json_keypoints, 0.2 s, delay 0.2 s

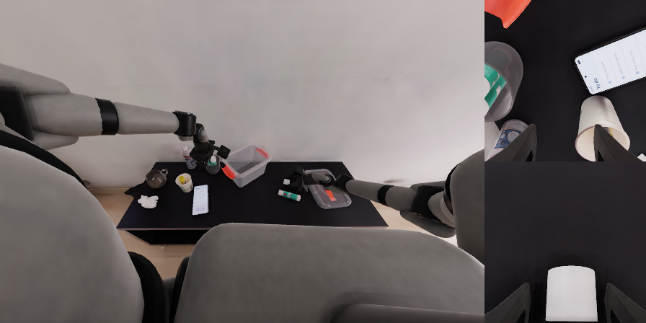R 502 -174 17, 25 75 -62, 97 -22 13, 46. L 472 234 189, 6 5 -100, -98 21 -5, 35. Base. Camera 61 60 623, 70 2 -72, 4 -100 0
{"right": {"points": [472.4, -263.8, 91.3, 470.6, -167.0, 13.0, 534.3, -181.3, 21.6]}, "left": {"points": [464.5, 228.4, 308.2, 445.1, 240.2, 187.3, 498.6, 228.5, 190.0]}, "base": [0.0, 0.0, 0.000]}

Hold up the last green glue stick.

{"right": {"points": [472.8, -262.2, 91.1, 471.4, -165.4, 12.8, 535.3, -179.8, 21.8]}, "left": {"points": [471.9, 192.1, 322.8, 453.0, 195.6, 201.1, 507.1, 183.6, 205.0]}}
